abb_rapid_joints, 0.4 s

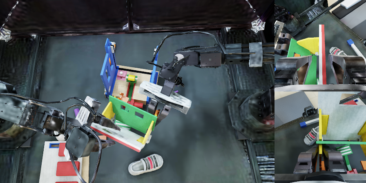R joints -12 -1 19 43 64 90, -57 -66 199, -57 31 -76, 47 88 1, 4. L joints -19 -16 27 17 29 5, -113 49 266, -13 -77 -62, -83 43 -36, 29. Camera -231 -17 837, 39 0 -92, -3 -100 -1
T_ROB_R: MoveAbsJ [-11.6,-0.7,18.9,43.4,64.4,89.7], vmax, fine, tool0;
T_ROB_R: g_MoveTo 4.3;
T_ROB_L: MoveAbsJ [-18.8,-15.7,26.6,17.0,28.6,5.4], vmax, fine, tool0;
T_ROB_L: g_MoveTo 29.2;

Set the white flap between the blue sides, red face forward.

T_ROB_R: MoveAbsJ [-11.6,-0.9,18.9,43.4,64.5,89.7], vmax, fine, tool0;
T_ROB_R: g_MoveTo 0.0;
T_ROB_L: MoveAbsJ [-18.8,-15.7,26.6,17.0,28.7,5.4], vmax, fine, tool0;
T_ROB_L: g_MoveTo 0.0;
